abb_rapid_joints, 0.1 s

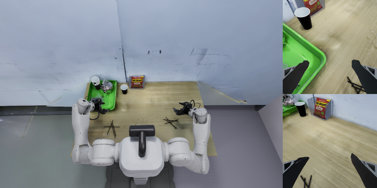R joints -99 -54 114 -106 5 38 63, 443 -309 177, 65 49 -58, 59 -81 -1, 82. L joints 84 -52 -105 -100 17 41 -87, 441 286 179, 42 -51 -75, -77 -64 0, 82. Camera -195 12 1309, 56 -2 -83, -1 -100 1
T_ROB_R: MoveAbsJ [-99.2,-54.4,114.4,-105.7,5.0,38.1,62.9], vmax, fine, tool0;
T_ROB_R: g_MoveTo 82.2;
T_ROB_L: MoveAbsJ [83.9,-52.0,-104.5,-100.5,16.6,41.2,-86.7], vmax, fine, tool0;
T_ROB_L: g_MoveTo 82.2;

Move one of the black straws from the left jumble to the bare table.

T_ROB_R: MoveAbsJ [-90.6,-39.7,102.8,-98.6,3.5,37.4,73.4], vmax, fine, tool0;
T_ROB_L: MoveAbsJ [71.3,-36.6,-83.5,-92.1,7.0,28.7,-89.6], vmax, fine, tool0;
